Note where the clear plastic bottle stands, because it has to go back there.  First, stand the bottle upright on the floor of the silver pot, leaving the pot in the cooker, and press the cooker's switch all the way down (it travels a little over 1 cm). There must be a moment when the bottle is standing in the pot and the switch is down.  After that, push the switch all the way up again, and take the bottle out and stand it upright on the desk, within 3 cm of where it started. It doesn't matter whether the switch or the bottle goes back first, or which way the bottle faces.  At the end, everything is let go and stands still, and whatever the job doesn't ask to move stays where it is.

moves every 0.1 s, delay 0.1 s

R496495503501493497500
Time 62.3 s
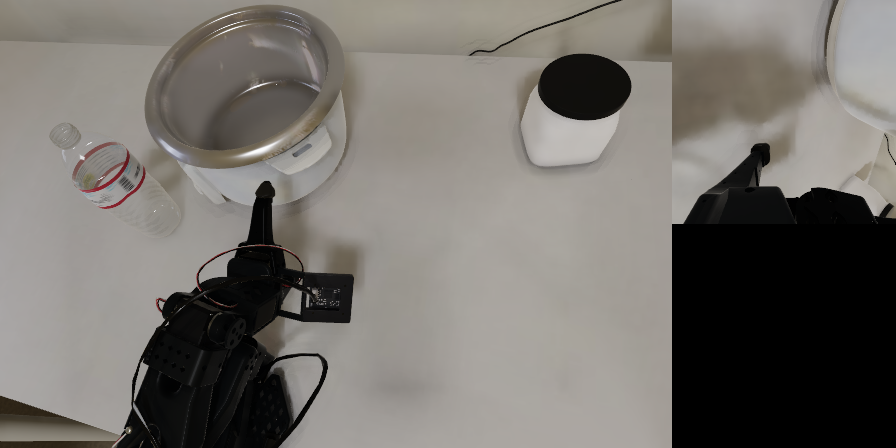C561 R468608292523579556483560422116

R491490507502486494500
R482484512505475489500
R477479516508467484500
R474479517512464482500
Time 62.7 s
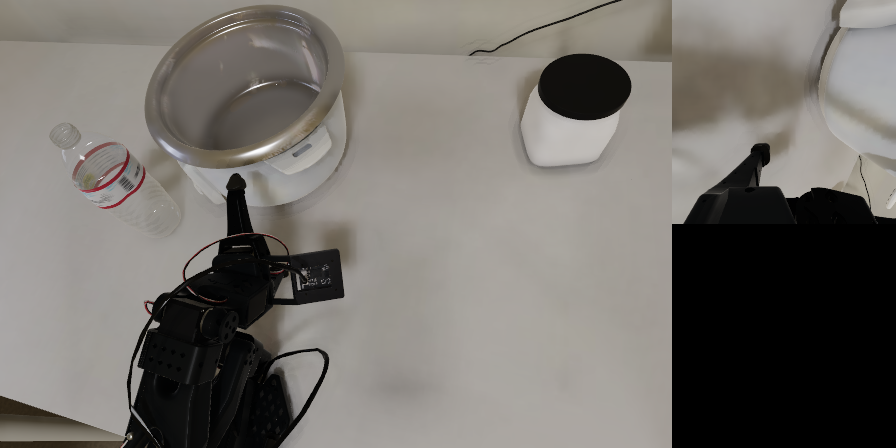C561 R462604295514575565516563424116

R471480517514464481500
R469481517516464481500
R468483516517465480500
R468485514518467479495
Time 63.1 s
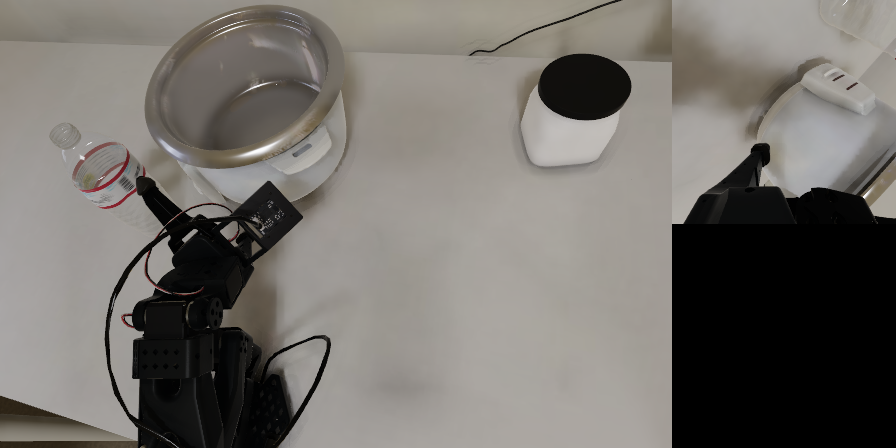C561 R449596303494556582566564461116

R467486512518468478495
R467488510519470477491
R467488510521472477494
R469489509522475476491
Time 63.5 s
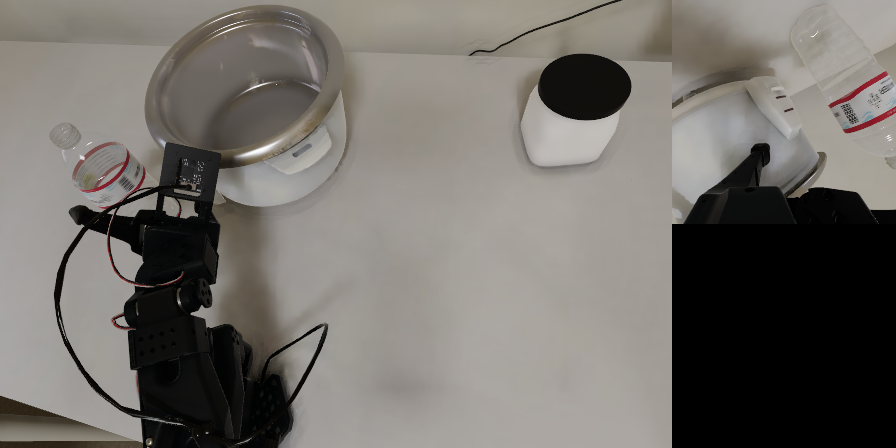C561 R436590308472537589590541512107

R471489507523478476494
R478490505518484482494
R484493503513490488500
R490494502508494494500
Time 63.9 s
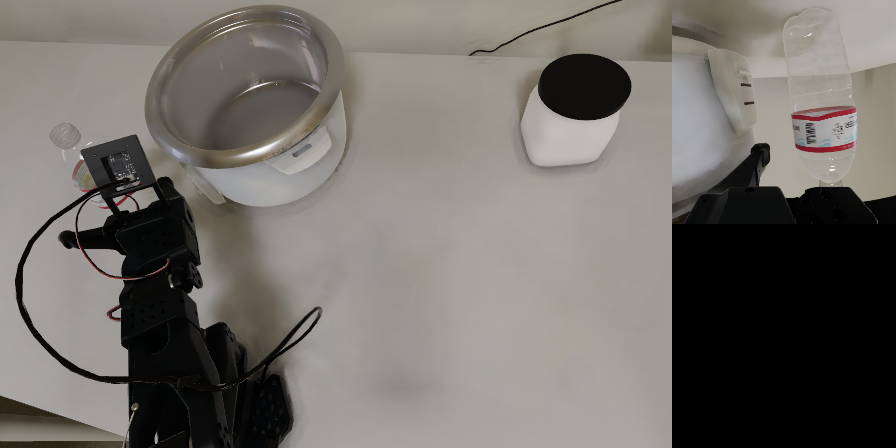C561 R428589310460526588592511538100

R496496500503498498500
R497495500
R497496500
R497496499
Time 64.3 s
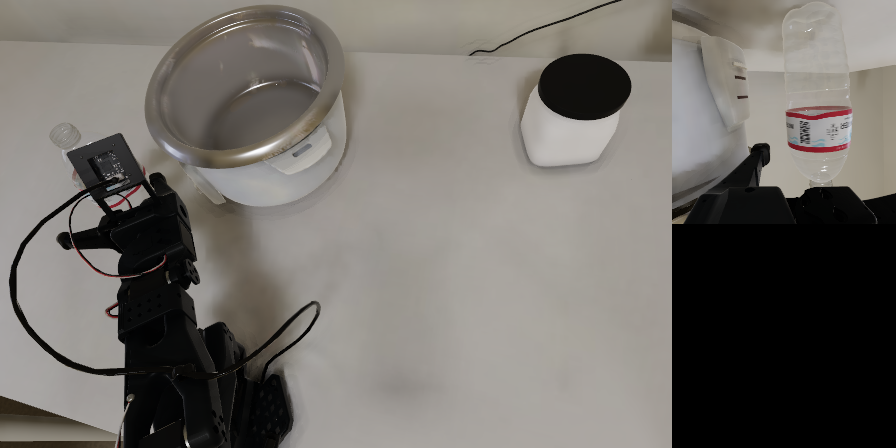C561 R427588310459524588591508541100

R498497499
R499497500
R499498500
hold
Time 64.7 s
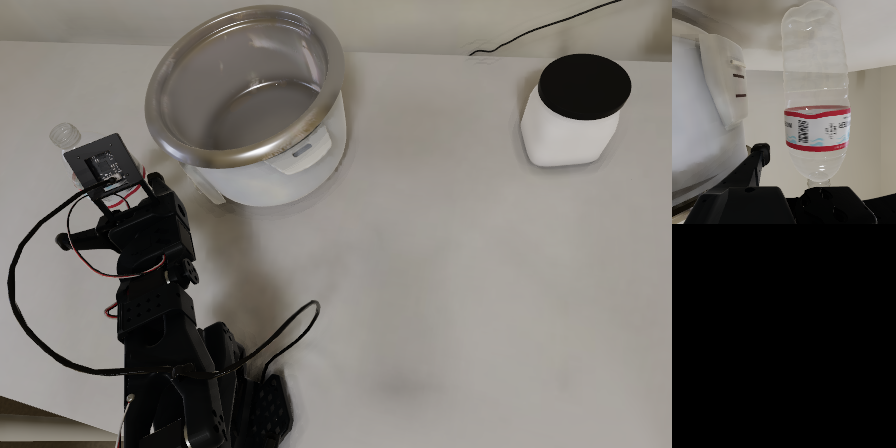C561 R427588310458524588591507542100

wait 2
R494500506500499500500
R489499512500498500500
R485500516500497500500
R483500519500497500500
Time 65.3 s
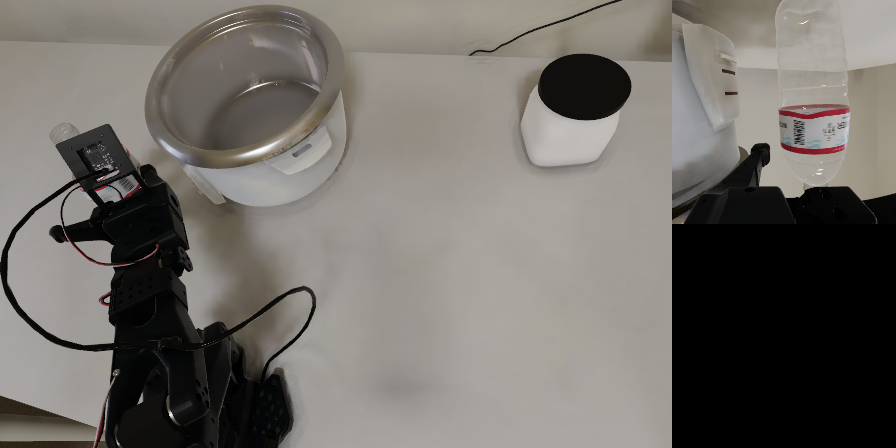C561 R423587314456523587590506544100

R484502518500498500492
R486502517500498500492
R487503512500498500486
R487502508501497501491
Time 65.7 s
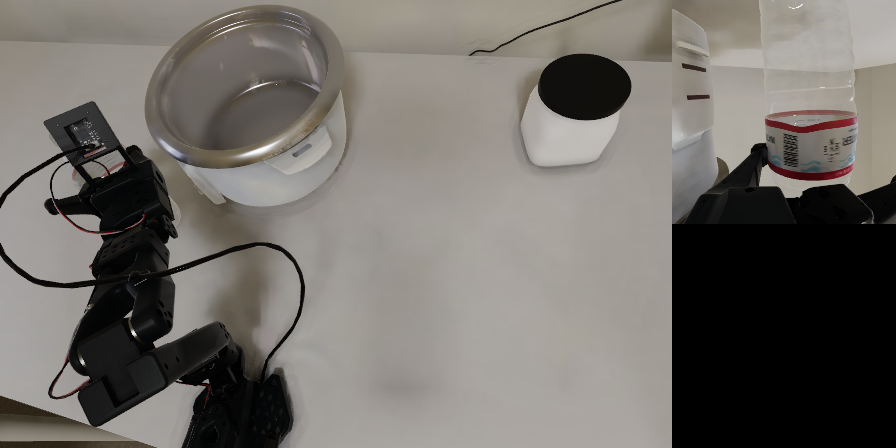C561 R416588321453523585588506547089

R487502505500497500487
R488503502499497500491
R493502501499498500460
R498502500499499500461
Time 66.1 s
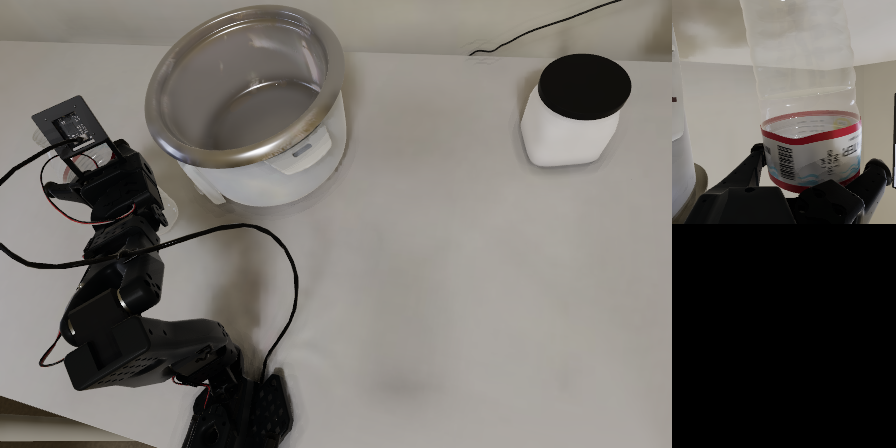C561 R412588323449522583586506551073

R501502501499501500470
R502502501499501500475
R503502501499501500475
R502502501499501500476
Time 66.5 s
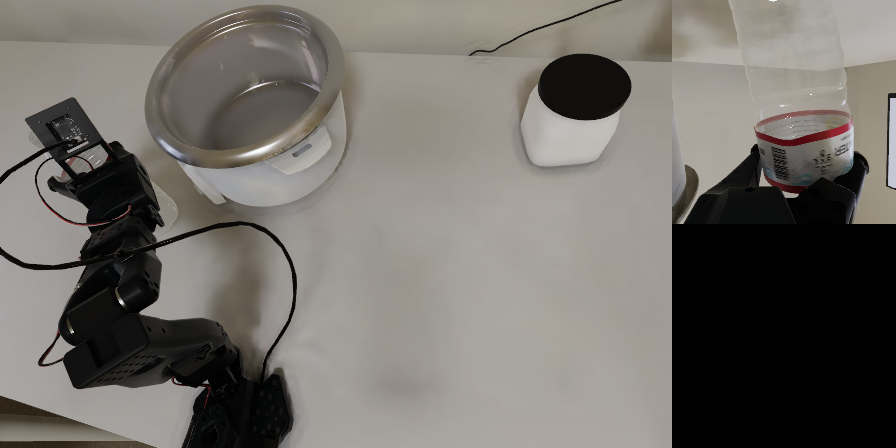C561 R411588322448522583585506552064

R502503501
R502491501500501500490
R502479501501501501490
R501472500503500502490
R499465501506500504490
R498468501508500505490
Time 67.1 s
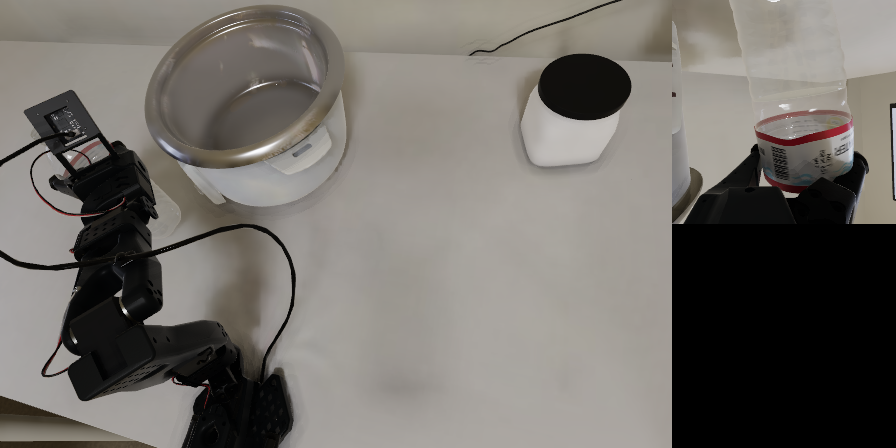C561 R412585322450529581586506551064

R499477501508500504490
R499486500505500503490
R499486500505500503490
R499485500505499503490
R499485500505500503490
